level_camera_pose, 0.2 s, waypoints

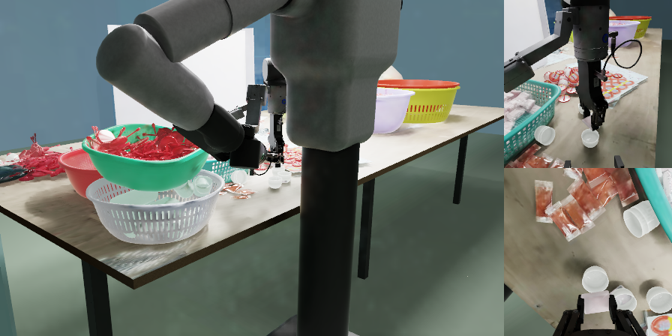R 68 306 1230, 1 100 -1, -19 1 98, 29. L 34 270 1104, 22 34 91, 97 0 -23, 57. Camera 384, 0 26 97, 100 0 0
R517577558501600499481501598029 L509568526522534591597500477057

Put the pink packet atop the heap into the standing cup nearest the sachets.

R516580557502600499481501598019 L509568526522534591597500477058
